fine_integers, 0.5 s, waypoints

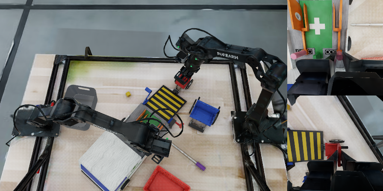R 237 -178 96, 10 15 -98, 79 -61 -1, 7. L -101 1 74, 13 -10 -99, -60 -80 0, 14. Camera -309 -5 1013, 42 2 -91, 3 -100 -1
23736,-17801,9616,-27312,-13486,-2407,697,-10106,92,7422,29159,-9802,2454,1350

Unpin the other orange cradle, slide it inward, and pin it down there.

23728,-17777,9613,-27310,-13479,-2415,0,-10005,115,9140,29166,-9806,2453,0
